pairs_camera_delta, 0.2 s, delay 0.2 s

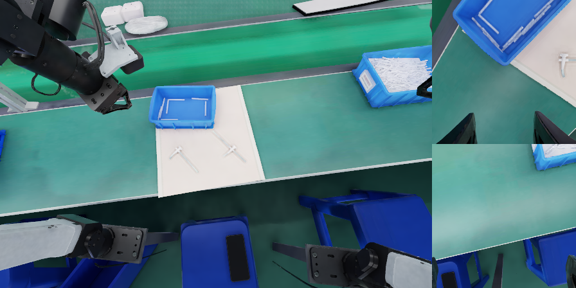R 379 -83 300, 7 -4 100, 99 7 -7, 98. L -216 -105 436, 14 11 98, 69 70 -18, 45. Camera 556, -5 -41 -91

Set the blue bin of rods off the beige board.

L: position x=+37 y=+6 z=+36 rotation rx=-2.1 ry=+1.2 rz=+22.1 grip=-1
